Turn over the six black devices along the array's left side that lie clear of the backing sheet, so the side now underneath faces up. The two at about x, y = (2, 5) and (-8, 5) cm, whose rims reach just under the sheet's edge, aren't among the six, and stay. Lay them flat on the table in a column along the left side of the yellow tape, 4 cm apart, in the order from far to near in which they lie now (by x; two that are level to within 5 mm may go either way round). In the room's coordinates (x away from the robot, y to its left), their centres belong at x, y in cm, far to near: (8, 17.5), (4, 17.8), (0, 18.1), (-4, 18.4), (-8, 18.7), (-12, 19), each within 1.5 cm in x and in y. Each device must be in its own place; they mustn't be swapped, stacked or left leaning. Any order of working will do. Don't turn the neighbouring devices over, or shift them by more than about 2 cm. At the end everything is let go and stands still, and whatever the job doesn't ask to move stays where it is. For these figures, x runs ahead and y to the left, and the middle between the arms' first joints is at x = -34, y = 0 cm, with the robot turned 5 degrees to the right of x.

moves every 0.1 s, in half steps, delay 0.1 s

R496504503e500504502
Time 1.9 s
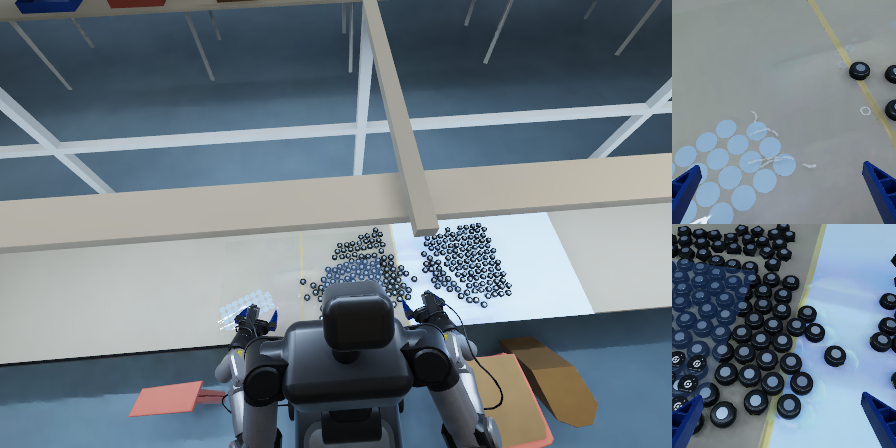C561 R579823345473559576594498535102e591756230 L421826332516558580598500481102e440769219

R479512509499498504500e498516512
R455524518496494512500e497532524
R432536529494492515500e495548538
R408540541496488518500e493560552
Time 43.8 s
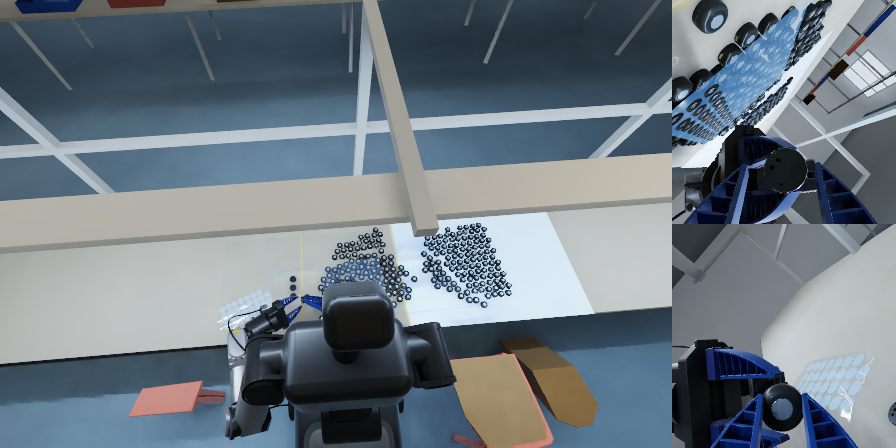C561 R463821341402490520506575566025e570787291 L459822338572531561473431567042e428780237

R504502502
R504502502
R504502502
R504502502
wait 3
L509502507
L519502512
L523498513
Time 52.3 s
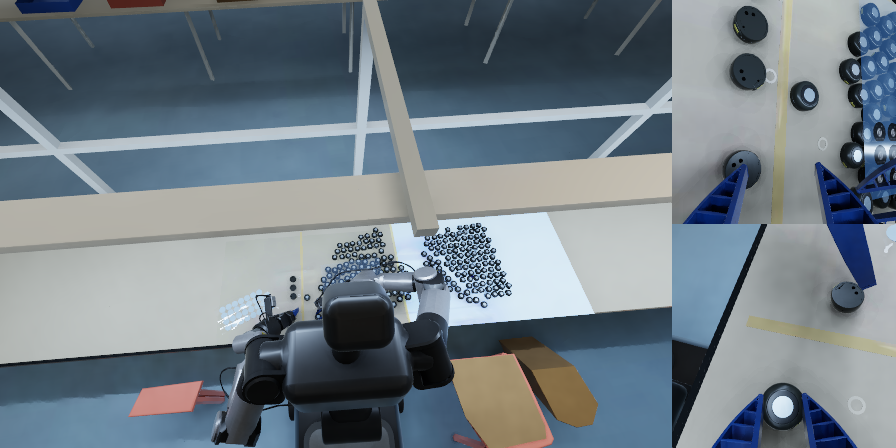C561 R476845329432566469468510594024e577761332 L451841334544570556576438518042e423774232

R486478516475526521500 L497482506488484468500
R486480514475526521500 L499480506486484468500
R484478514477526521500 L499480504486484468500
R482478512477526521500 L499480506488484468500
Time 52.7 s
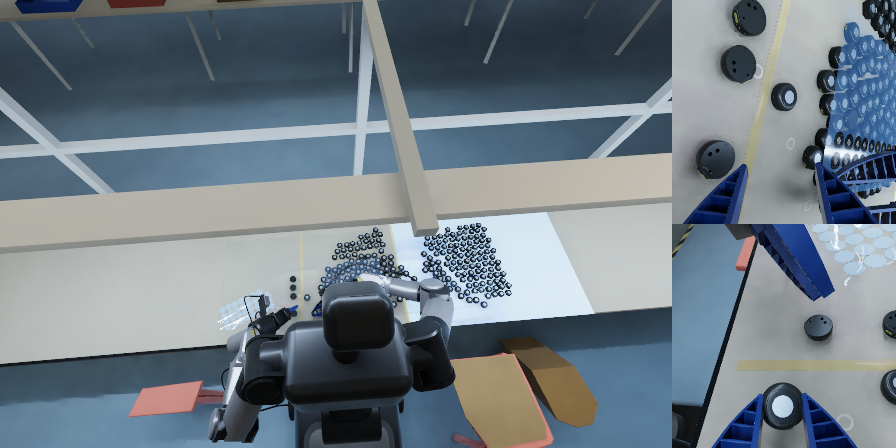C561 R473840331417549473482523596024e580769324 L452837335554564555556424532042e420774234

R482478514475526521500 L499482504488482466500
R482478512475524521500 L501480506488482466500
R482478514475524521500 L501482506486484468500
R484478514475524523500 L501480506486484468500
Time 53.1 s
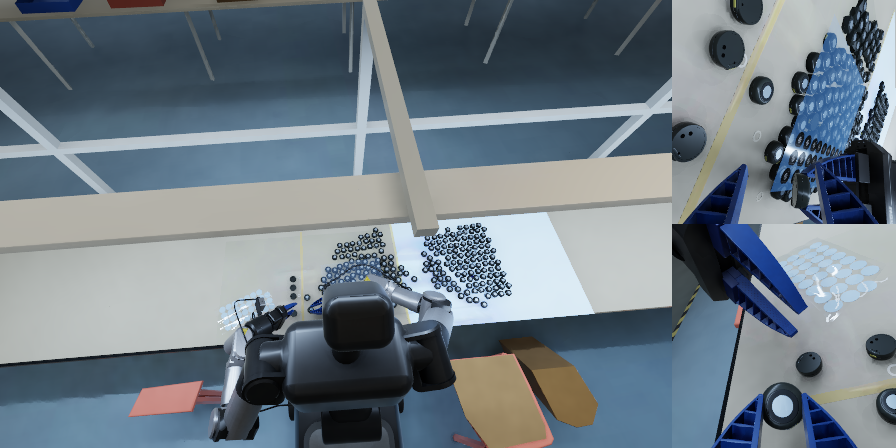C561 R469835334407531481494538592024e580775315 L453833335562555556532417545042e420775235

R484478514475524523500 L501480506486482466500
R484480514475526521500 L501480506488482466500
R482478514477524521500 L501480506488484466500
R482478512475524521500 L503480504486484466500
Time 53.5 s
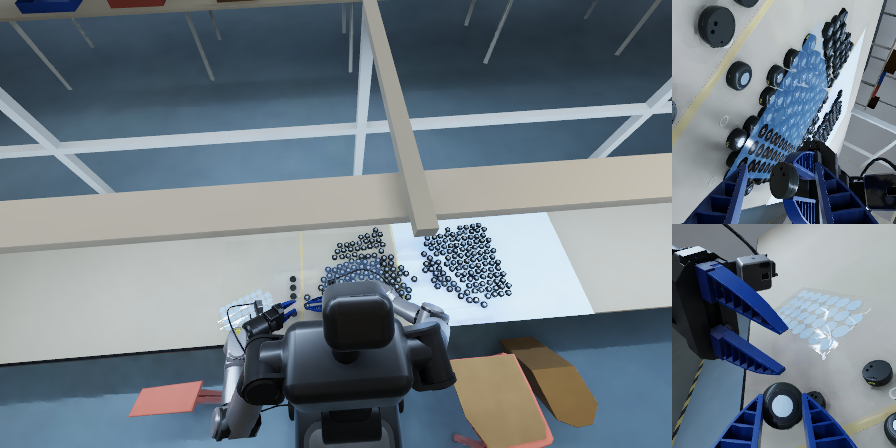C561 R465830337401513494501553585024e576781306 L454829336568544559505417556042e422776236

R482478514475524521500 L503480506486482466500
R484478512477524523500 L503480506488482466500
R484478514475524523500 L501482504486484468500
R486478512475522519500 L504482502486484468500
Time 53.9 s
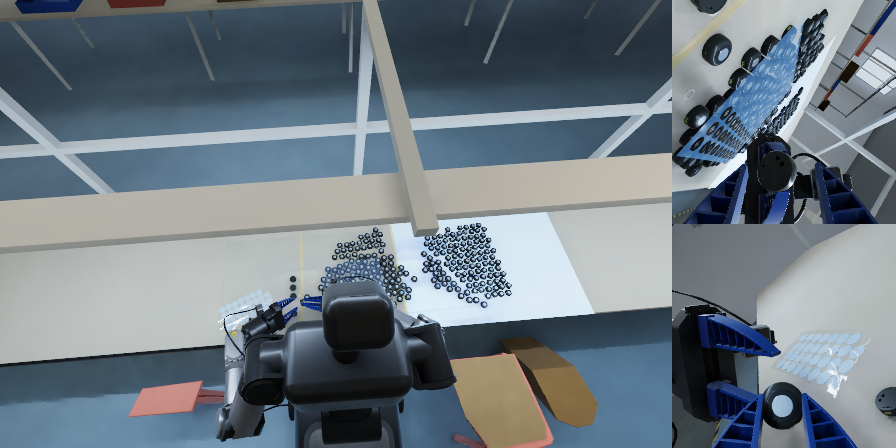C561 R461825339401497510505568573024e571785298 L455824338570533564478425563042e424777236

R487476510480522518500 L504482502488484466500e523506495
R493486505489512511500 L502492500493490479500
R498494502498504504500 L498500500497496496500
R501498504
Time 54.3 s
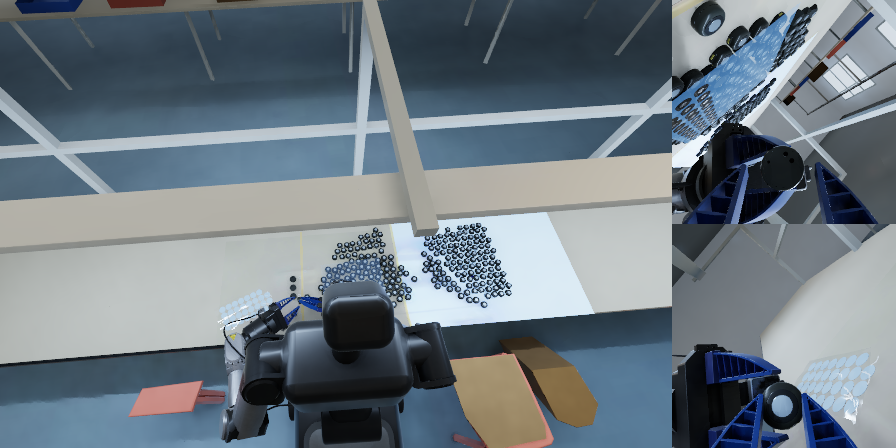C561 R459822340402490519506575566024e568787292 L456822338570526567463433565042e427778235

hold
hold
hold
L507502507
L514504514500498498500
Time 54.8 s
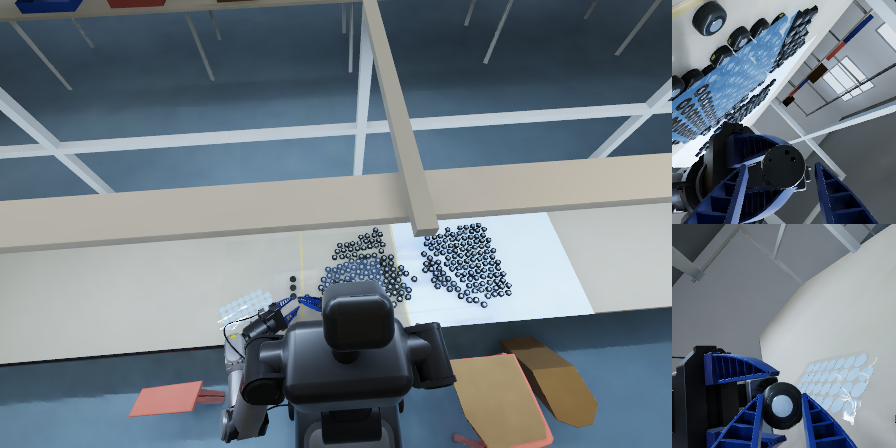C561 R459822340402490520506575566024e568787292 L456823338569527567463434565042e427778235

L523498513
L521498511
L515496506
L512496504
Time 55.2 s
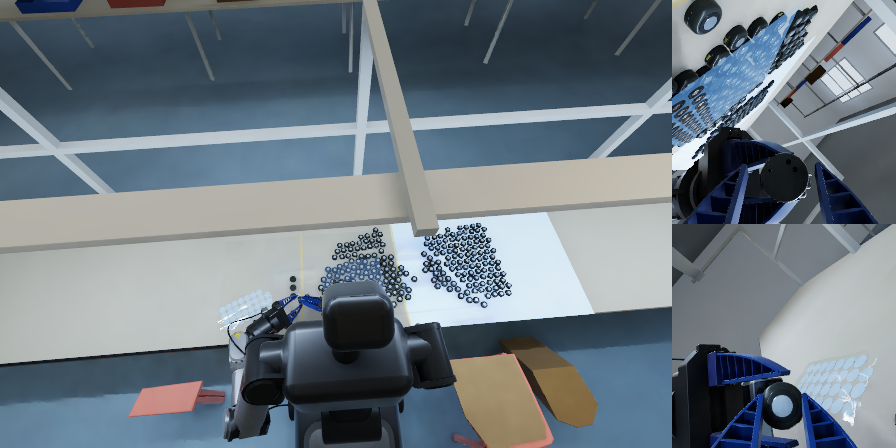C561 R459822341403490520506575566024e568787292 L459822340569526567462434565042e428779236

L508498503500502500475
Re506496513 L506498501500502500475e490496501
Re506496513 L504498502502500500486
L504502499500500500493
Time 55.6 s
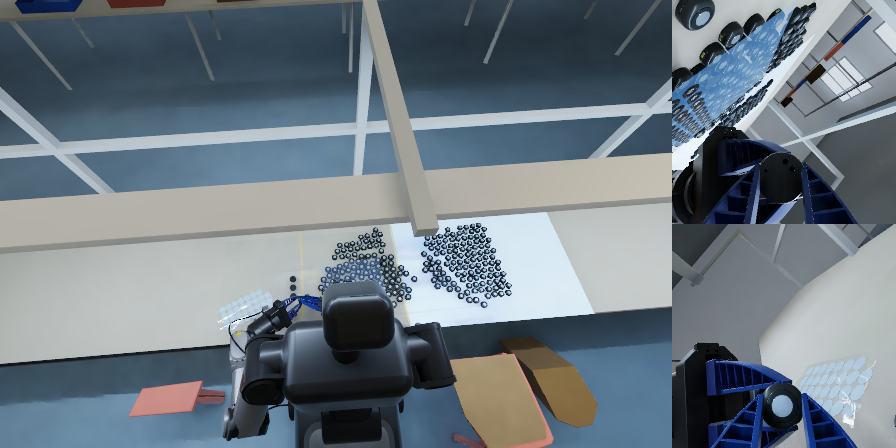C561 R459822341403490521506575566024e569787293 L460822341569526567463433564025e428779236

R500500498500498500514 L504502497500500498493
R500500498500498500513 L504500499500502498493
R508504503502496496508 L495506493501504504490
R513508508505494495500 L487512490503504510490
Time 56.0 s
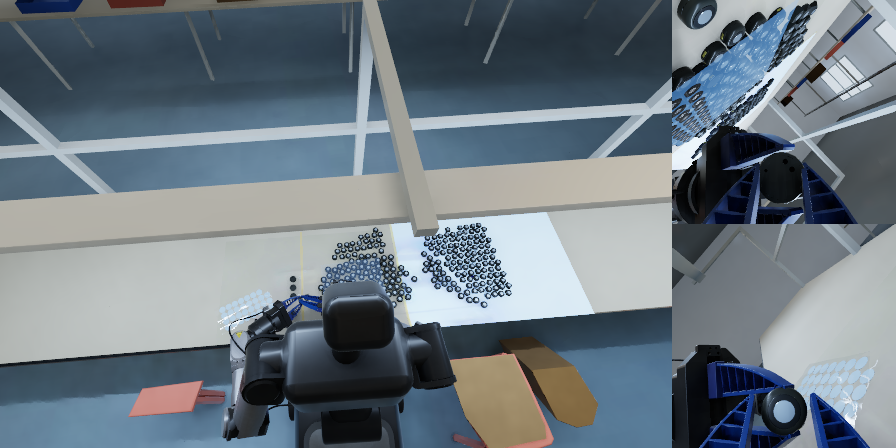C561 R460822341402490519506575566036e570786295 L460822340570526567464432564024e427779236

R513512510511490489500 L483518488508508519504
R511518509514486484500 L486520486511514528500
R509520511516486482500 L488520486510514530500
R507518511516486484500 L490518487512514530500
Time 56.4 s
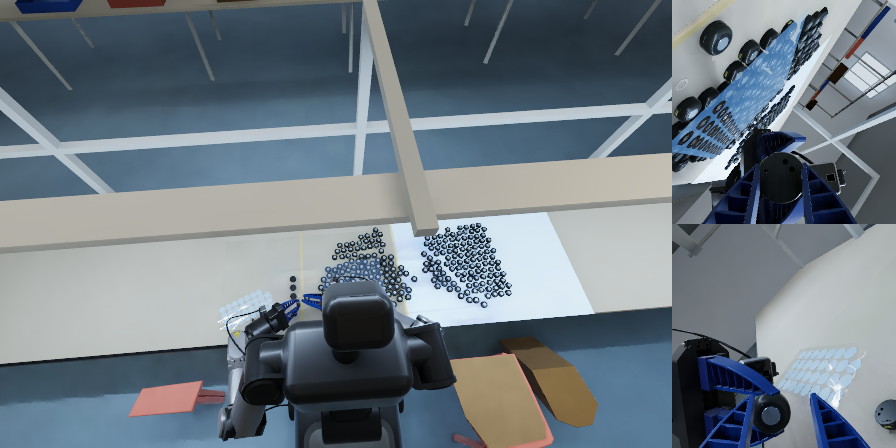C561 R462824343401499511507567574036e572784301 L457826338570534563482423562024e425777236

R505518509516484484500 L490520485512514530500
R507522511516484482500 L492520485510514530500
R505520511516484482500 L492522485510514530500
R505522511516486482500 L494522485512514530500
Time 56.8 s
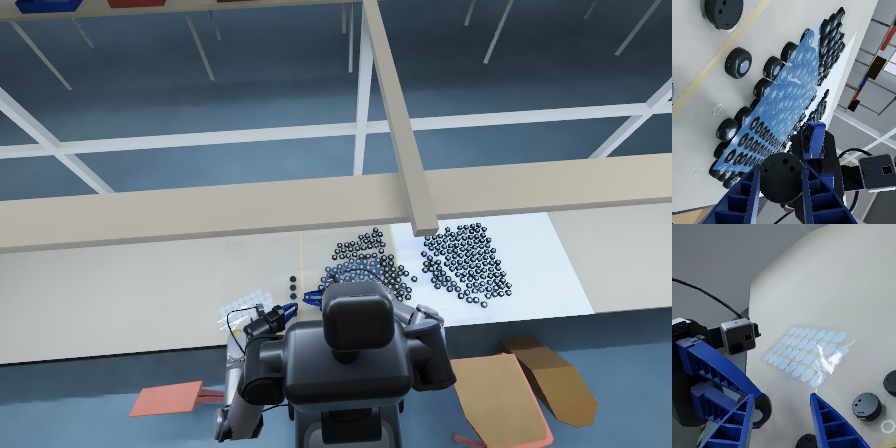C561 R462828344400509500505558582036e572781309 L455831335567545559507417555024e423776234

R504522513516486484500 L496522485513514528500
R505522511514486484500 L496520485511514528500
R505520511514486482500 L496520485510514530500
R505522511516484482500 L496520483512514530490
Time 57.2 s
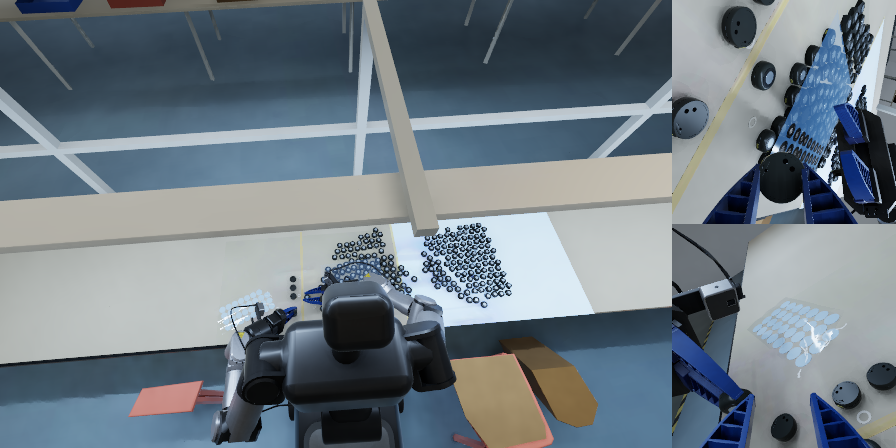C561 R462832346403522491503548588036e571777317 L453836332562554557531417546024e422774232

R505520511516484484500 L496522483510514530504
R505520511516486484500 L496522485510514530500
R503520510516486482500 L498520486513514528500
R504522513516486482500 L498522484511514528500
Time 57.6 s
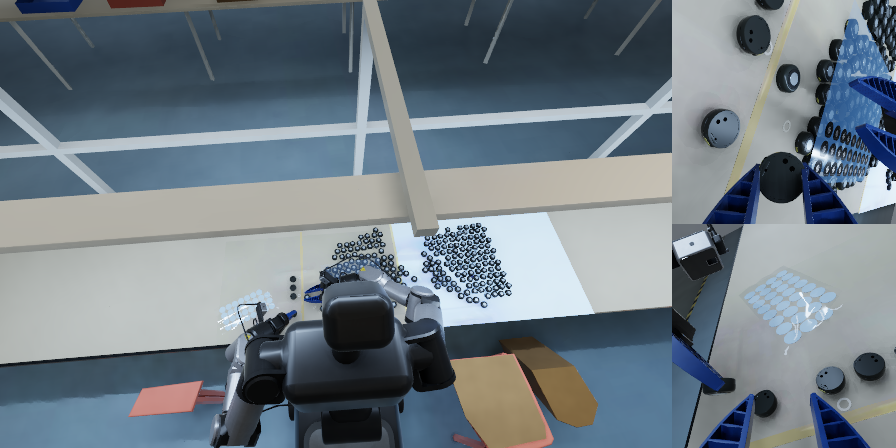C561 R463836347407534484498538593036e569773323 L452840329554562556554423534024e423772230

R504520513516484484500 L498522486511514528490
R503520510514486484500 L500520488511512526490
R499510506509490489500 L501514492506508515504
R501510504511490489500 L503512492506510517500
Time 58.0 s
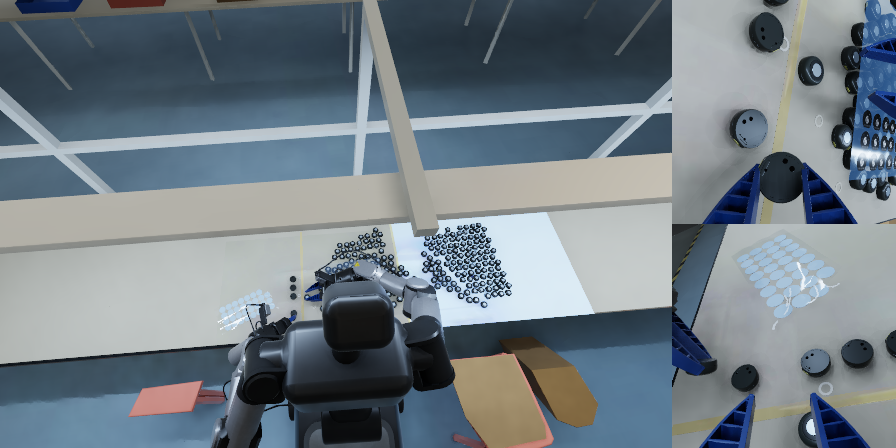C561 R463839350413545480493529596036e566769328 L451844326548568556569431524024e425771227

R503516504514488486500 L499514494509512525500
R499508504509492491500 L503508494506508515500
R499506504509490491500 L503506494508508517500
R502510502514486486500 L501510494511512526500
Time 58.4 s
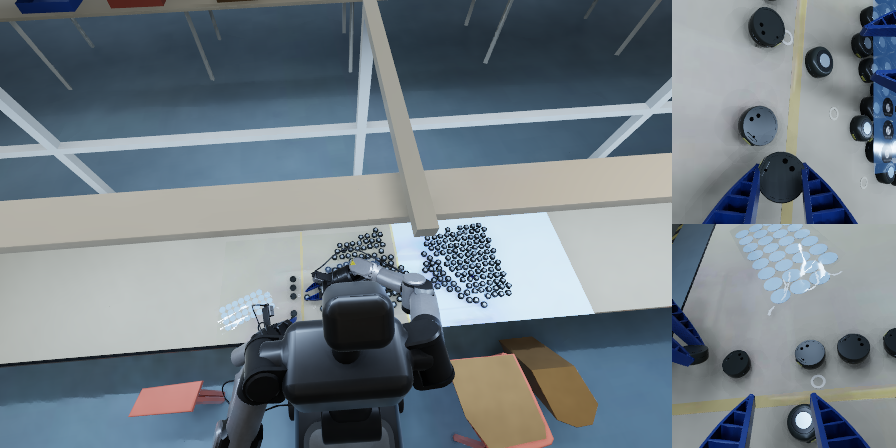C561 R464842350419553477488522597036e564765332 L450847326540571557581443514024e427771225

R499508504516486484500 L505508495511514528500
R499506504516484484500 L502508496511514528500
R501506504516484484500 L502506496513514528500
R500504502516484484500 L503508494512514530500
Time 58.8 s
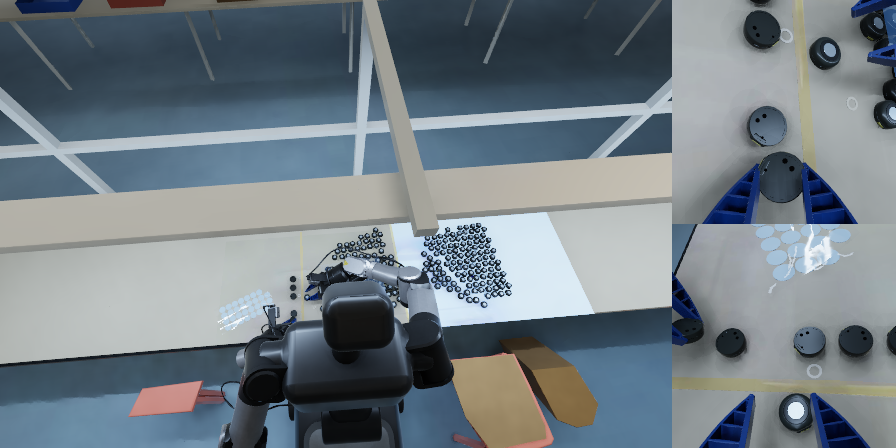C561 R464843351428565476480513597036e560760336 L449848325530574560592462501024e431770223

R500506500516484484500 L505508495511512528500
R500506502516484484500 L504506497511512528500
R499506504516484484500 L502506496511514528500
R499506504516484484500 L504508497511514528500e515494490
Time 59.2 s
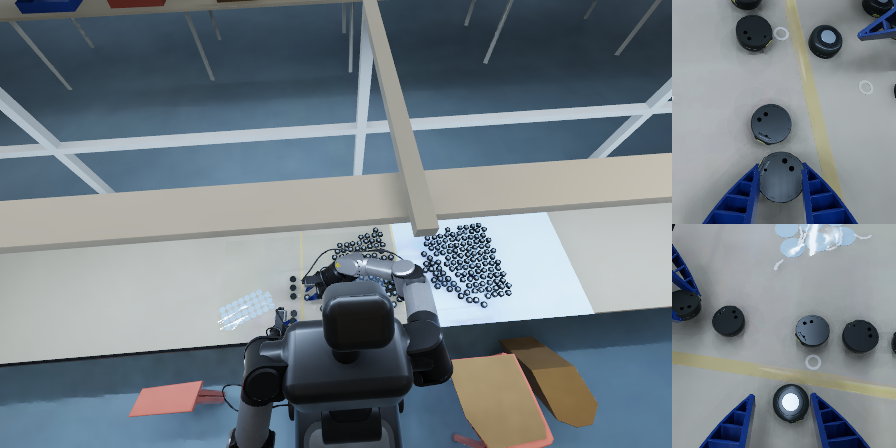C561 R464845351439576477470505595036e556755340 L449850324520575564598484489024e437769220

R500502502509490491500 L504506497506508515500
R498502500505494495500 L507508495501504504500
R502506500505496495500 L501508496503504506500
R501506504507496495500 L501510496503504508500
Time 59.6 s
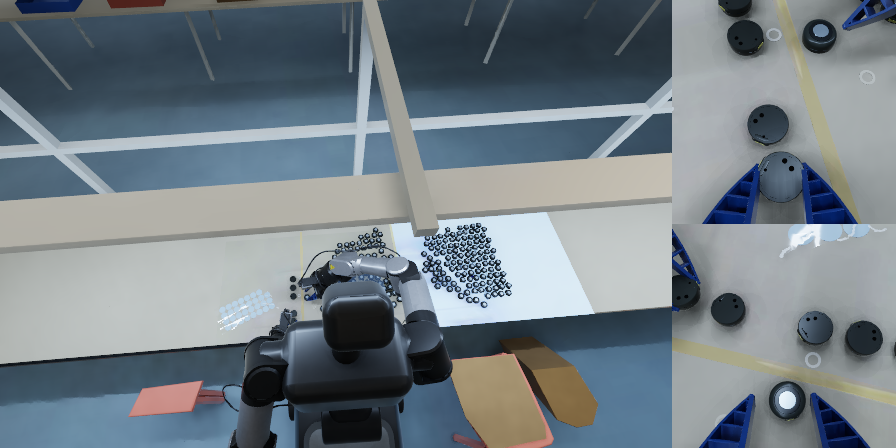C561 R464846351445580478465502594036e552752341 L449851324516573566598494483024e438769219

R501508504505496495500 L501510494501504508500
R500504500 L502506496
R502504502502498498500 L502508496502500502500
R503506504 L502510498501500504500
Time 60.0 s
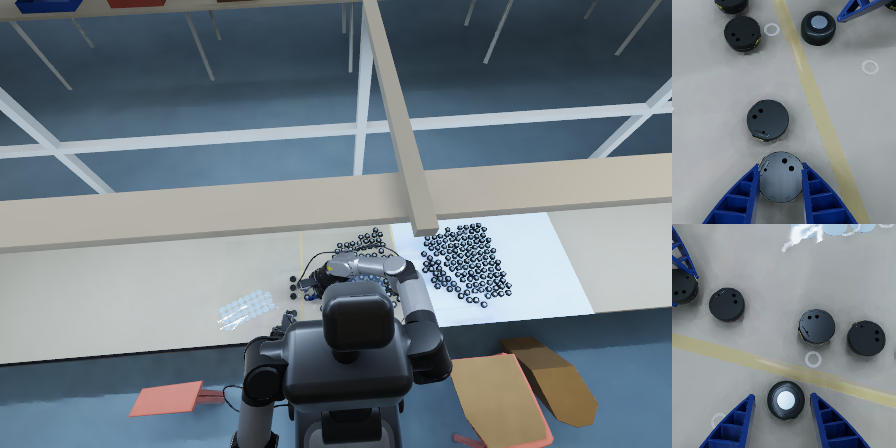C561 R464847352447582478464501593036e550751341 L449852324514573567598498482024e439769219

R501508504502498498500 L502512496
R501508504 L502510498500502502500e494502503
R502506502 L502506498e492500503
R502504500
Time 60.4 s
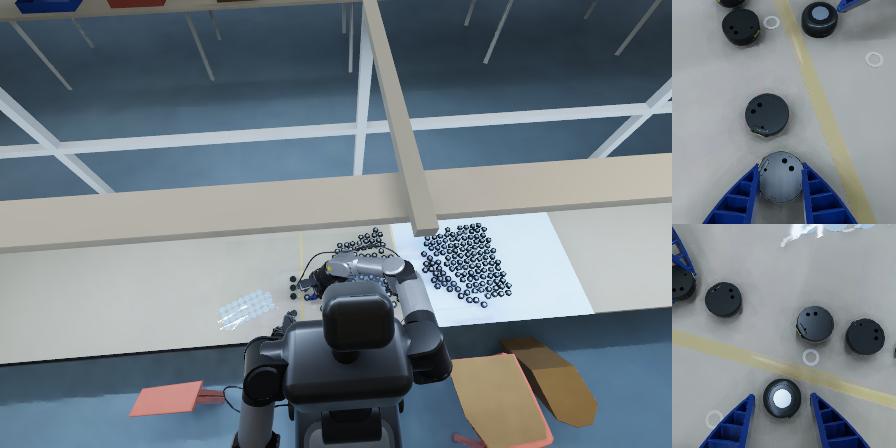C561 R464848352447582479463500593036e549752341 L449854323513573567598500481024e440769219

hold
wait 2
L500502500500500500490
hold
L500500500500500500504
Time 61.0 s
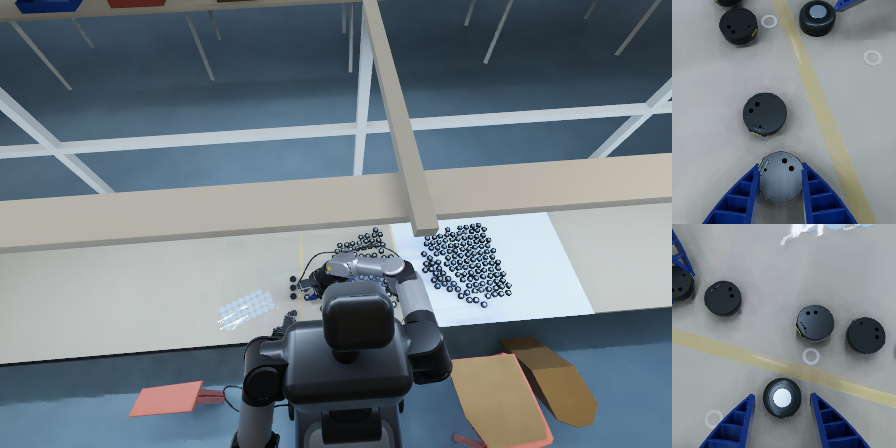C561 R464848352447582479463500593036e549752341 L449854323513573567598500481024e440769219

hold
hold
R498510500 L500500500500500500514
R494518499 L500502500500500500514
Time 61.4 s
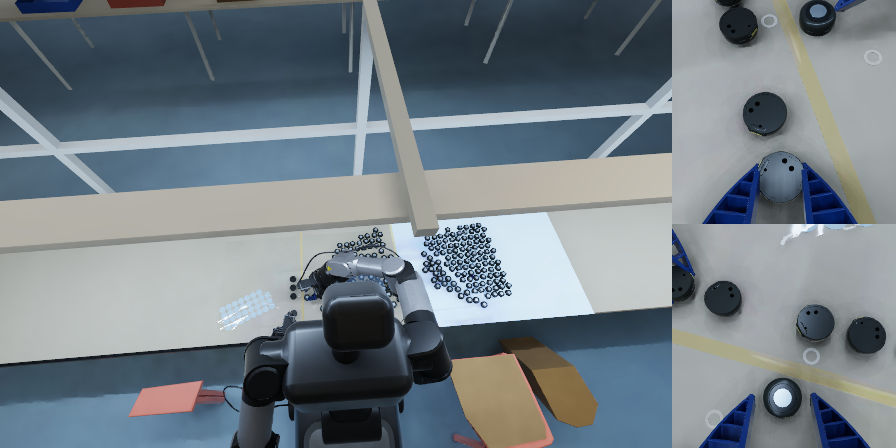C561 R464849352448583479463500593036e549753340 L449854323513573567598500481028e440769219

R492518497 L500500502500500500509
R494516497 L500498500
R496514499 L502490502499498494506
R498514500 L501480504496494487506
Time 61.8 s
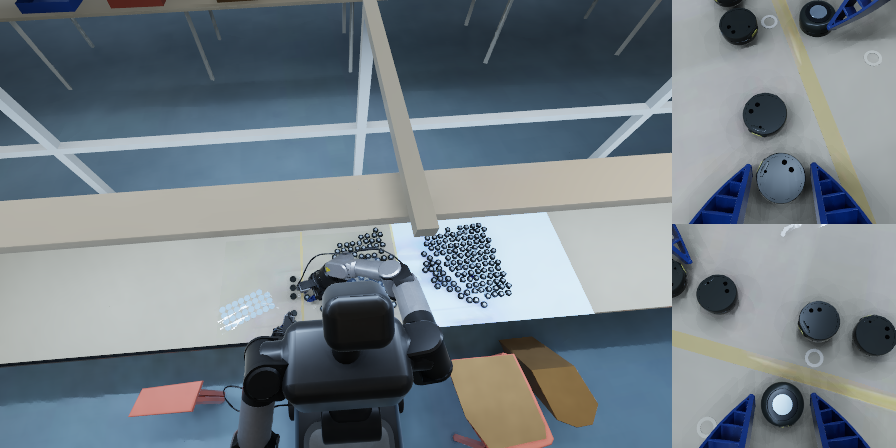C561 R463852352448583479462500593036e546755338 L450853323514573566598498482039e438769220

R498508500500500500481 L499476506491490477500
R498502500500500500481 L499476510490486470500
R498498500500500500490 L498478514488486470500
R500498500500500500493 L500478514488484468500
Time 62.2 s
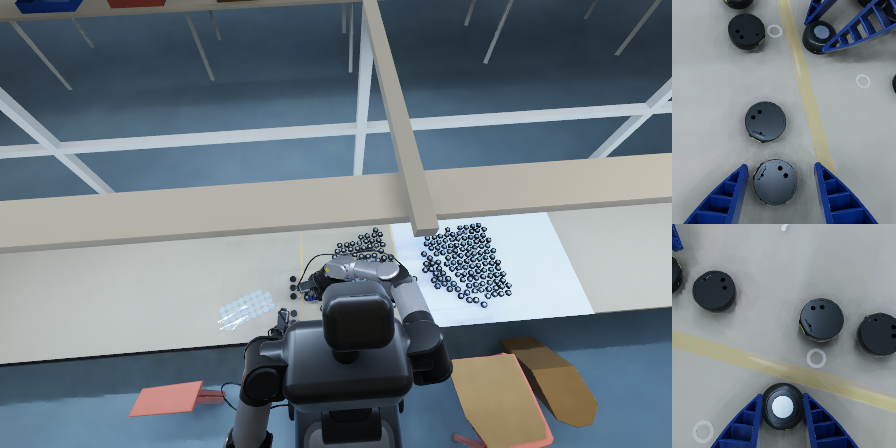C561 R463854352448583479463500593025e546756338 L450849324523575562597476492042e433769221

R498488500498504504493 L498476516490484468500
R498478500493506507493 L500478514488486468500
R500472502486514516490 L500478516488486468500
R498472498479522523490 L500478516488484468500
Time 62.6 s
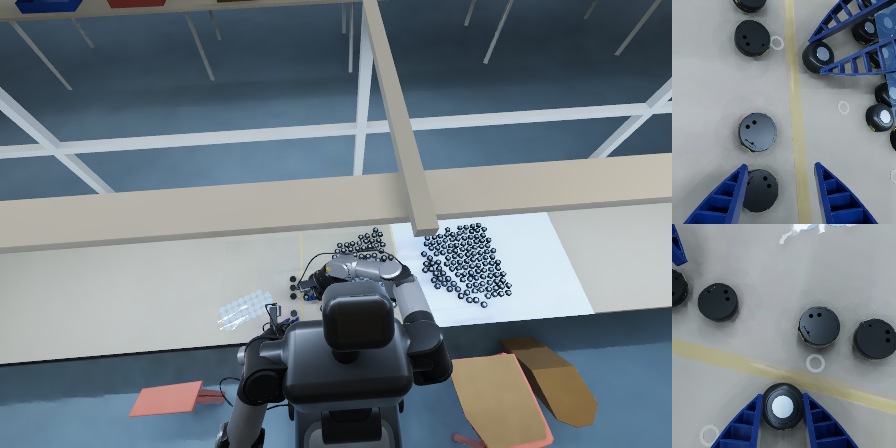C561 R462850351442578477467503594025e549757337 L451844327535573558588453507042e427770225

R500476498477524523490 L498480514488484468500
R500476498477522523490 L498480514488486468500
R499474496477522525490 L498482514488486468500
R501476496477524525490 L498482516488484468500
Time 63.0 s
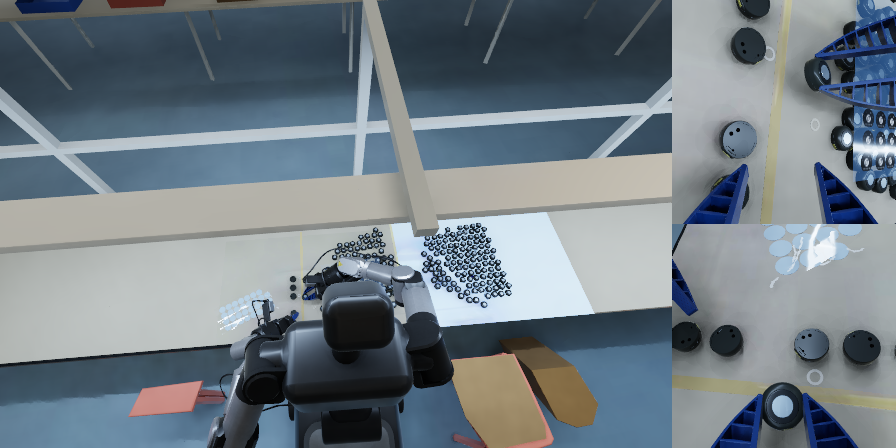C561 R461844350425562476481515597025e558762334 L452840329546569556572434522042e422771228

R501476494477524523490 L500482516488484468500
R501474494477522523490 L500480516488484468500
R499474496477522523490 L500480514488484468500
R501476496477524523490 L500480514488486468500
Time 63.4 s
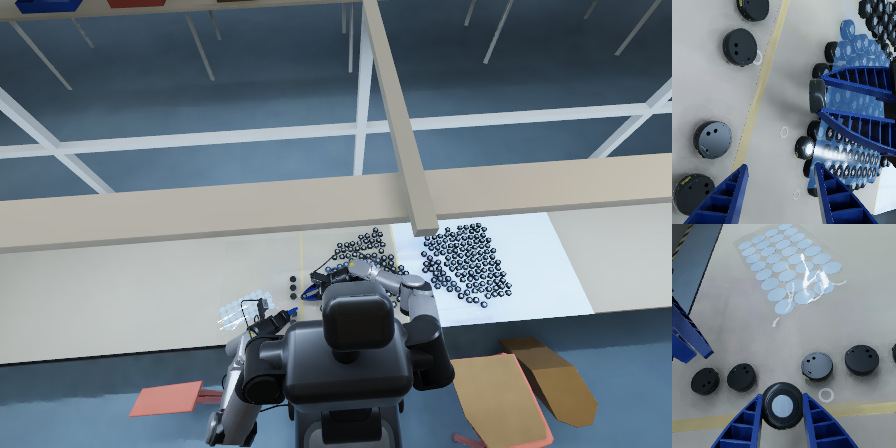C561 R461839349412544480493530595025e564769328 L453836332556561556550421536042e420772232

R501476494477524525490 L500482516488486468500
R501476494475522525490 L500482518488484468500
R499476496475522523490 L500480516486484466500
R497476496477522523490 L502480514488484466500
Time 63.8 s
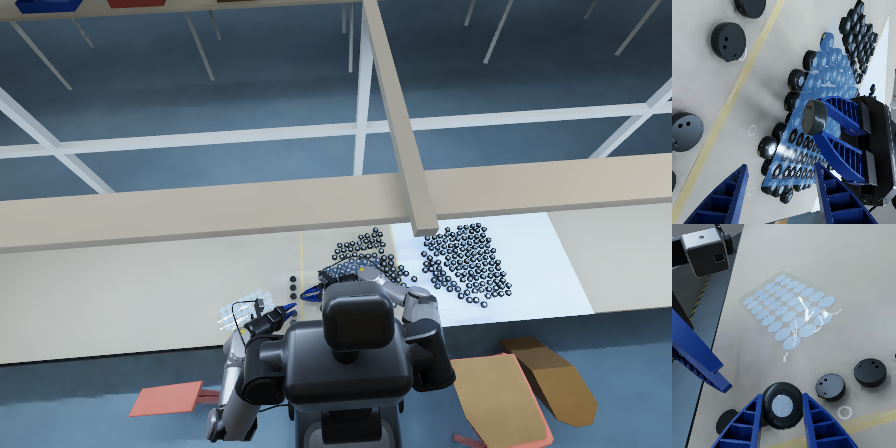C561 R460834348404525489502545589025e568776319 L453832335564552557525416549042e419774235

R497476492477522525490 L502480516488484468500
R497476492477524525490 L502480514486484466500
R499478494477524523490 L502480516488484466500
R497474494477522523490 L502480516488484466500
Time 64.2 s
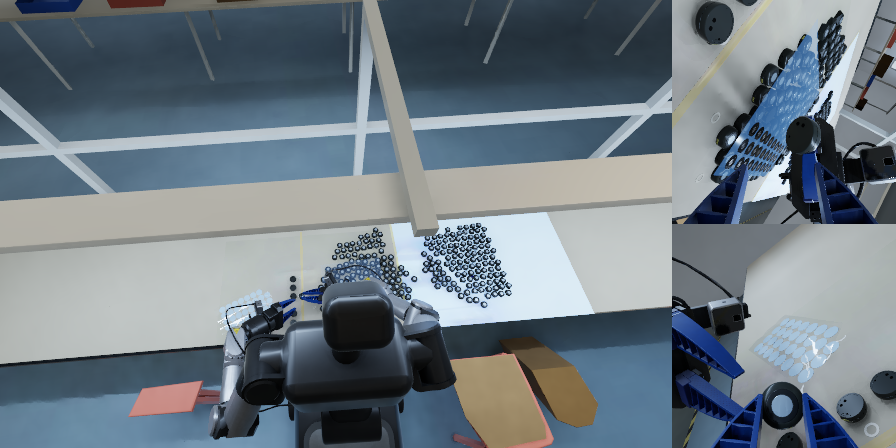C561 R460829346400507503506560579025e568782309 L454828338568541560498419558042e420776237

R497472494477522525490 L504480515488484466500
R497474494477522525490 L504480515488484468500
R497476494482518518490 L504478513488484466500
R497478496488512513490 L505478511488484466500
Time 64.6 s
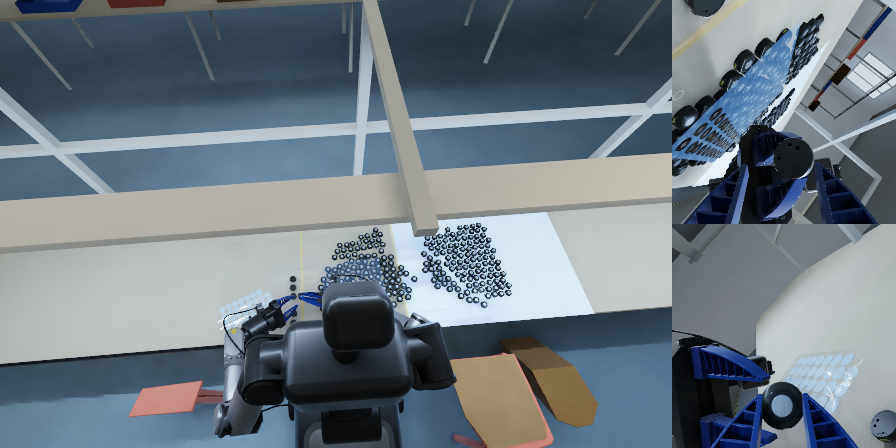C561 R459824344402493517506573568025e567786300 L455824341570530565471429564042e422778238

R498482500495506507490 L503488506492490481500
R500492502 L500496502
R499496504
R502498502
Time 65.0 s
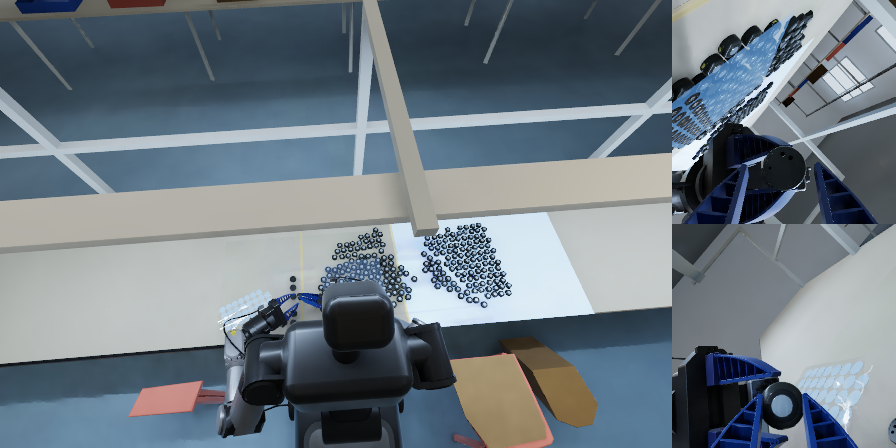C561 R459822344402490520506575566025e567786297 L455822342570526567463433565042e424778238

R502498502
hold
R501500504
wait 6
L509500507
L518500514
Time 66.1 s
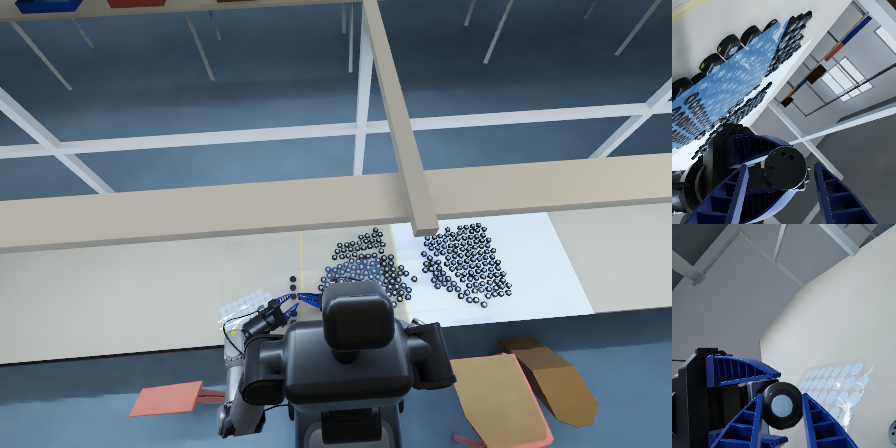C561 R459821344403490520506575566025e567786296 L455822342569526567462434565042e424779238

L524498515
L523496511
L515496506
L512496504
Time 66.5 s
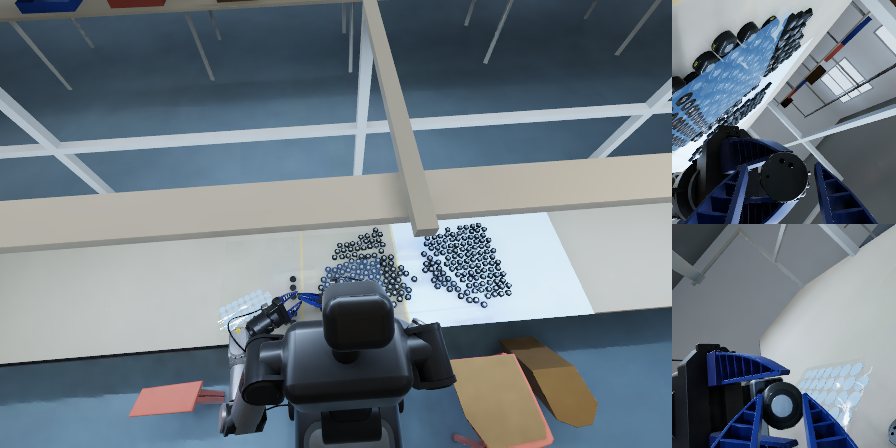C561 R459821344403490520506575566025e567786296 L459822344569526567462434565042e425779238

L508498503500500502475
L506498503500500502475
Re507496509 L504500501500502500486
Re507496509 L502500500500502500493
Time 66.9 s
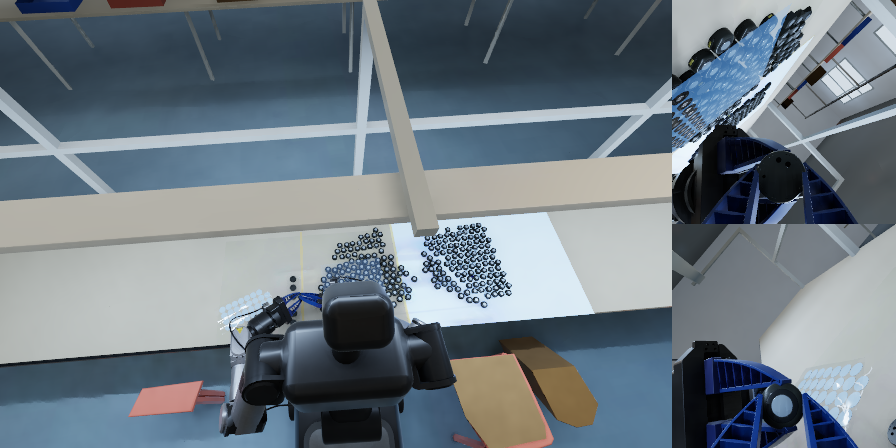C561 R459821344403489520506575566025e567786297 L460821345569527567463433565025e425780238

R500502498500498498514 L502502498500500500493
R500502498500500500513 L502502498500500500493
R508498499500500500508 L492508497503504506490
R516494500 L484516496504506513490
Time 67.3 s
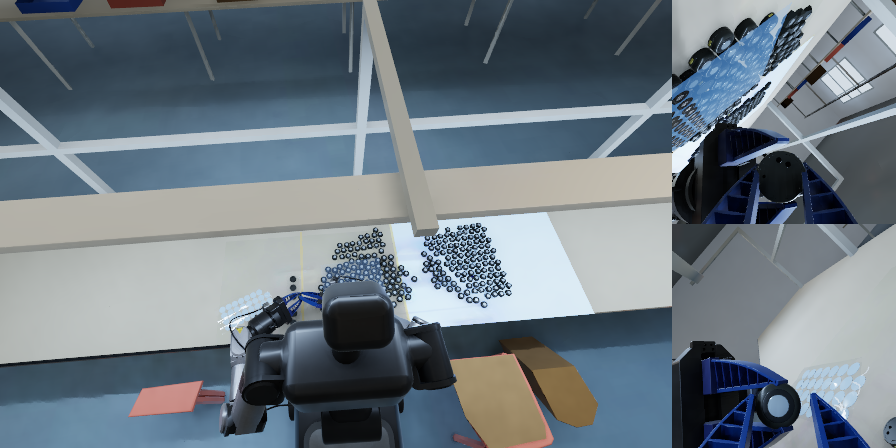C561 R459821345403490520506575566036e569786298 L460822344570527567465432564024e425779239

R520494503500500498500 L480522497507510523504
R520494503501500496500 L484524498512516532500
R518492498501498496500 L486524500514516534490
R519494496501498496500 L486526500514516534490
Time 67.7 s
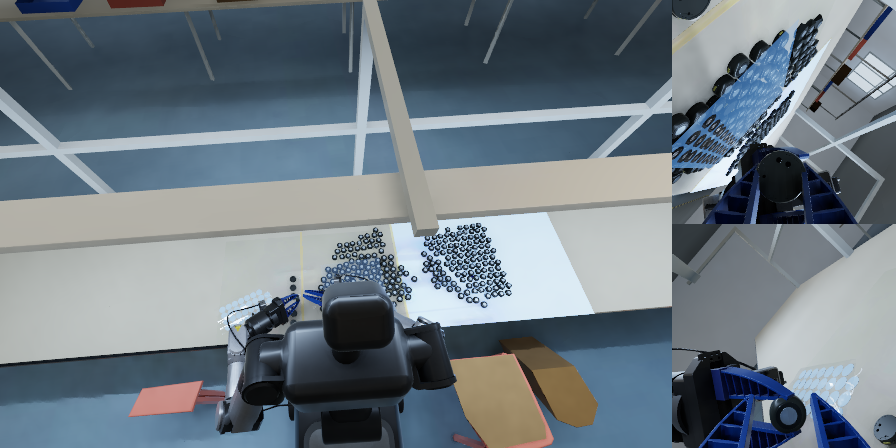C561 R464820346402492520508574566036e574785298 L456827343569536563485422561024e422779240

R519494496 L488526500514516534504
R519494496501500496500 L490526501514516534500
R519496496 L492524499512516532490
R519494494501498496500 L492524501512516532490
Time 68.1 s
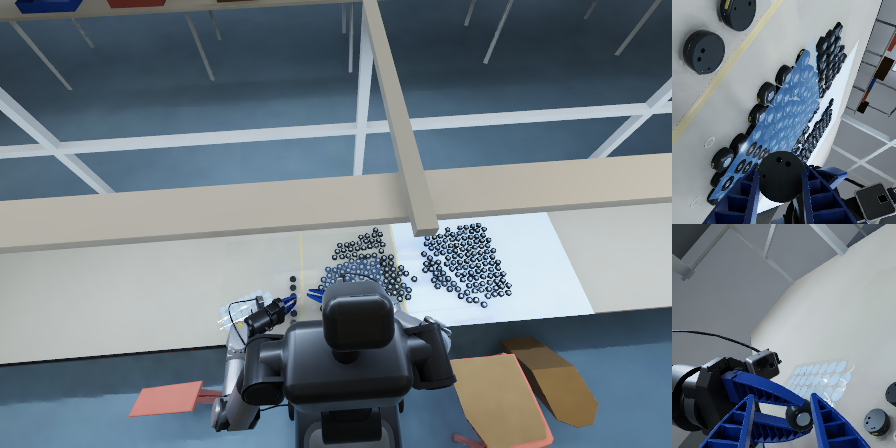C561 R468819347402495521510574567036e579783298 L453833343565547559512417554024e419778241

R521496497 L494526501514518534504
R521494497502498496500 L494526501514518534500
R519494496501500496500 L494526501514516534490
R518494498501500496500 L494526501514516534490
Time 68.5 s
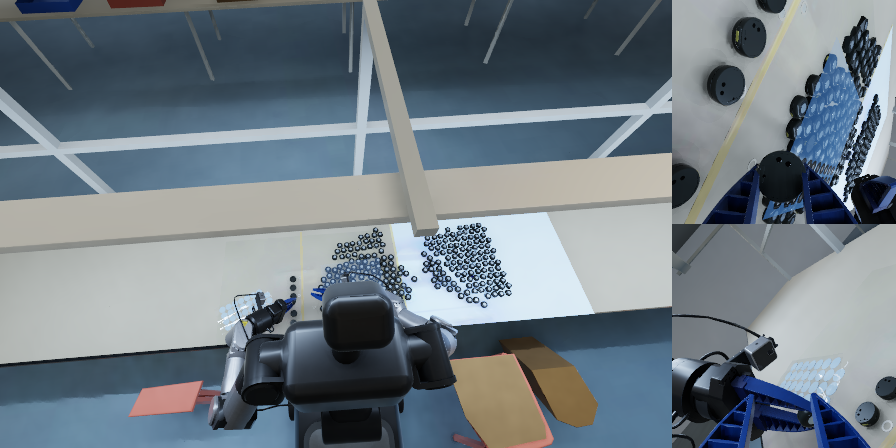C561 R472818348402498521513573567036e584782298 L451839343559558557539418542024e417778242

R511498495 L498514500508510519504
R509498495 L498514500506510517500
R513496496500498498500 L494520499509512525490
R512496498 L498514500510510519490
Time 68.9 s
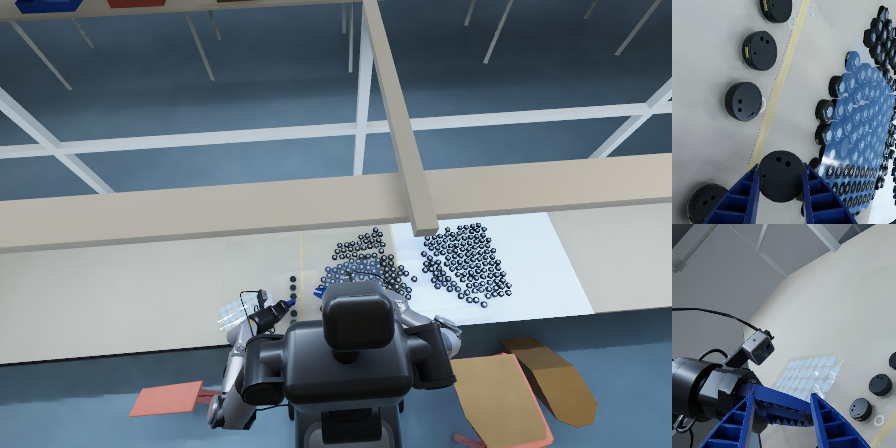C561 R475818348402499520513573567036e587780298 L450843343553564556556424534024e417777242

R510498497501500496500 L500512500509512521504
R509496495 L496518499510514530500
R507498493 L500510500508510519490
R505500495500498498500 L502508498508510519490
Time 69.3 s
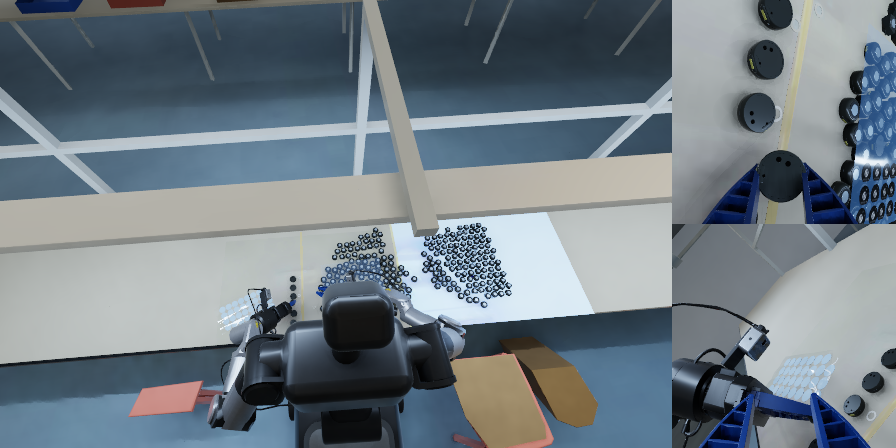C561 R477817348402501521515572568036e590779298 L449846343547568556569432524024e418777241

R506498497501498496500 L498510500512514530504
R504498497501498496500 L502508500514516532500
R503496494501498496500 L502508498514518534490
R503496494501498496500 L502508498512518534490
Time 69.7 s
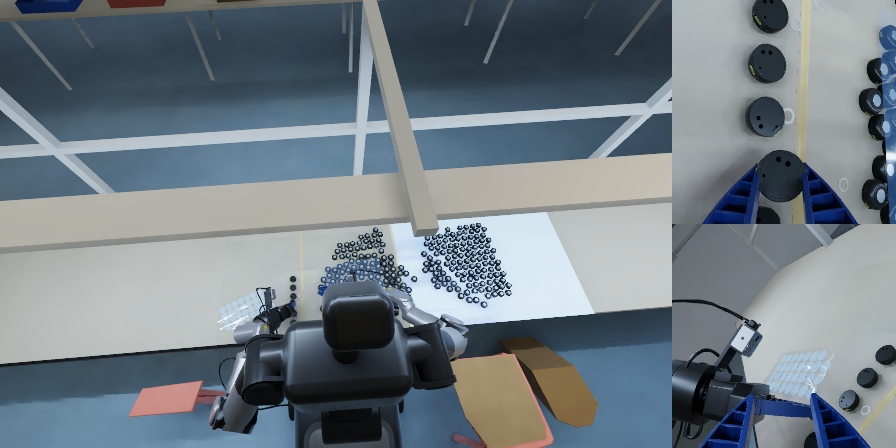C561 R479817348402504521517572567036e592778298 L448848343536573558586450509024e420778240

R505496495501498496500 L504506501512516532504
R504498497501500496500 L504506501514516532500
R502498496502500496500 L502508500514516532490
R503498494 L502508500512516532490
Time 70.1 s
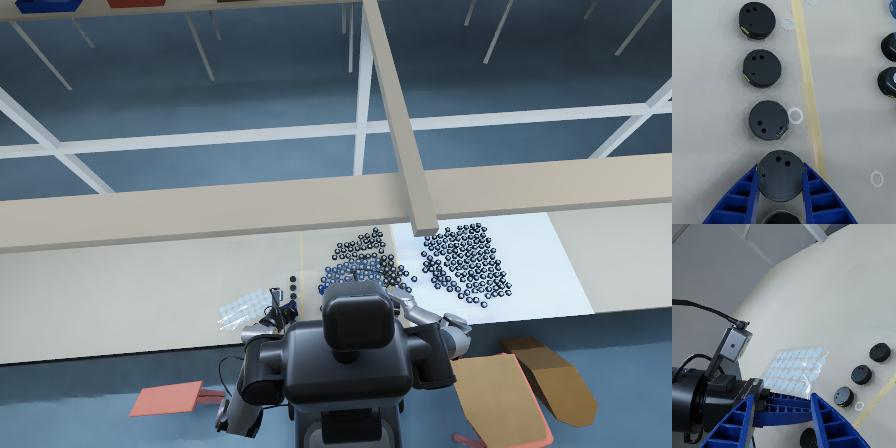C561 R480817349402507521520571568036e594776299 L448850343525575561596473495024e424778237

R505498495501498496500 L504506501512516532504
R503500494 L506502499508510517500
R501498494 L504504499505504509500
R501498494 L500506502505506511490
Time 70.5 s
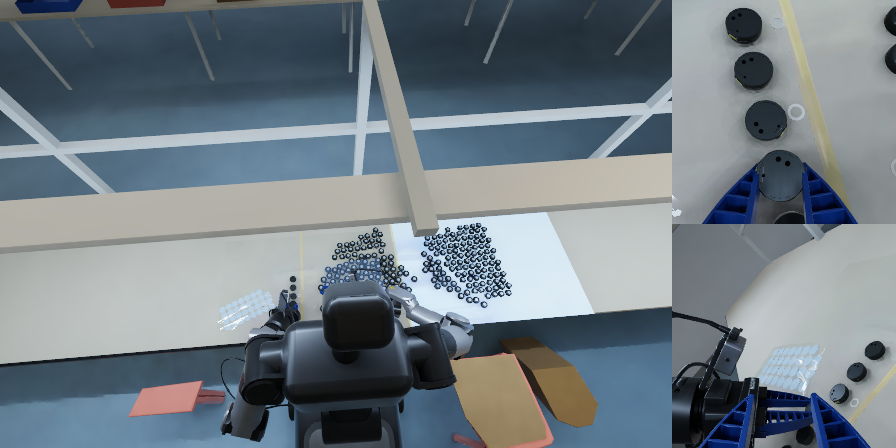C561 R481817349403509521521570568036e596775299 L447850343517574565598489486024e429779236

R505498495 L502510498504508513490
R505496495 L500510500506506515504e527504493
R502496496 L502506498503504508500e525504493
R502498496 L502506498500502502490
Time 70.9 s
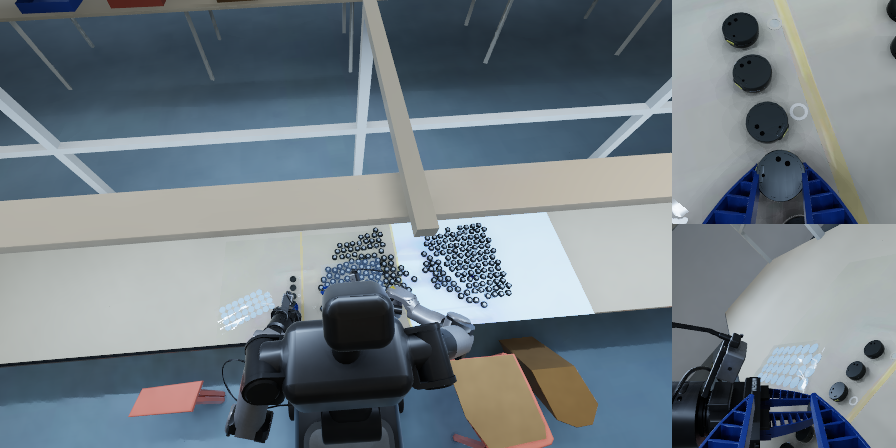C561 R482816349403509520521570569036e597775299 L448852343514573566598497482024e431780235

R504498497500500498500 L498506500502500502490
R506498497 L500508500502502502504
R504496497 L500510500501502504500
R501498494 L500506500501502504490e512504500
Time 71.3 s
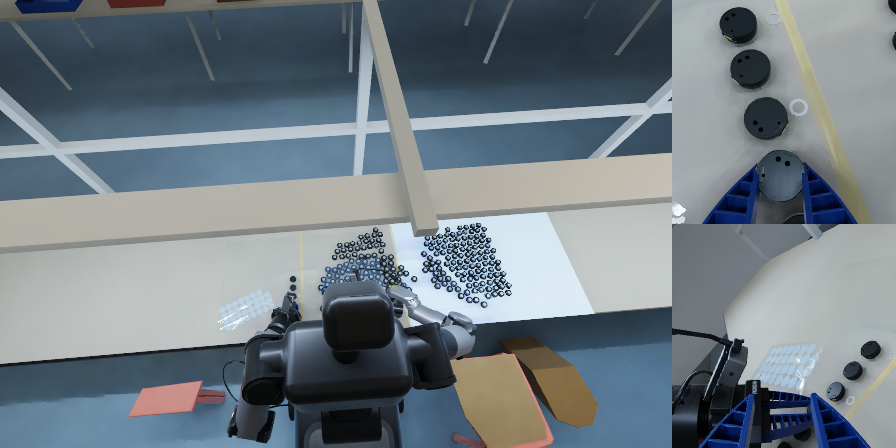C561 R483816349403510521522569569036e598774299 L447854343513573567598500481024e433780234

R499500494
R499500496 L500500500500500500504
R499500496
R499500496 L500500502500500500490
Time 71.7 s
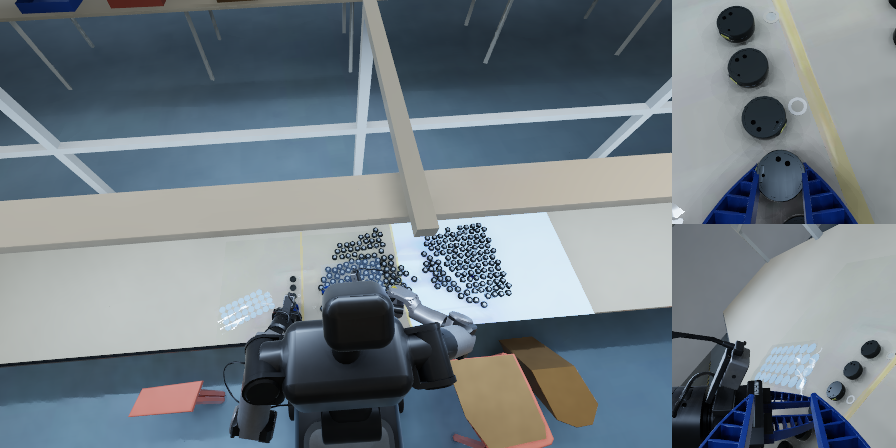C561 R483816349403510521522569569036e598774299 L448854343513573567598500481024e434780234

R499500496 L500500502500500500504
R499500496
R499500496 L500500502500500500490
hold
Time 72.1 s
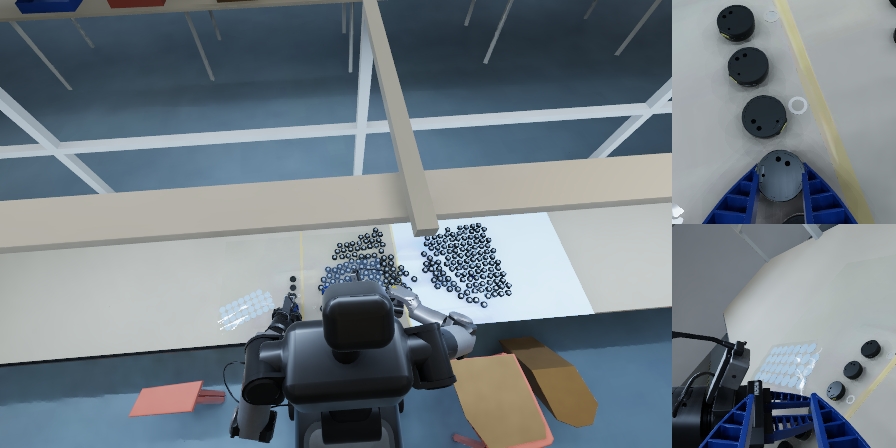C561 R484816349403510521522569569036e598774299 L448854343513573567598500481024e434780234

L500500500500500500504
hold
L500500500500500500514
L500500500500500500514
